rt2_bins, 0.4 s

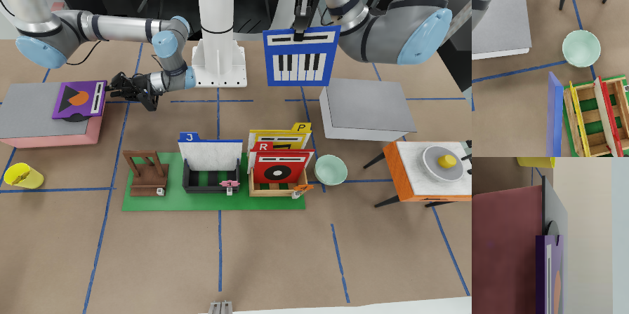R 263 -399 143, 5 -98 -17, 1 -17 99, 31. L 392 196 467, 7 13 -99, 97 -26 3, 6. Camera 853 14 801, -42 6 -91, 5 100 4

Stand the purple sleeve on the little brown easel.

0 128 125 123 122 128 128 165 145 100 125 112 129 142 255
